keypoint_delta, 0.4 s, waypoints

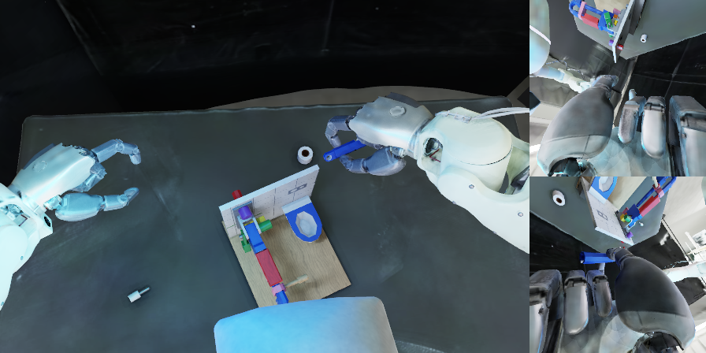R 121 708 292, -42 91 -2, 33 13 -94, 13, tips -38 -86 194, -36 -105 194, -20 -77 98, -1 -80 91, 17 -86 81. L -209 703 249, 71 68 14, 3 -23 97, 38, tips -49 75 197, -47 121 197, -20 75 101, 1 78 94, 18 84 83. Camera 1037, 0 94 33, 100 0 0

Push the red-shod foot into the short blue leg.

R500500500504501488495497512m500500500r500500500 L504472503513484500514486492t500500500i500500500r500500500
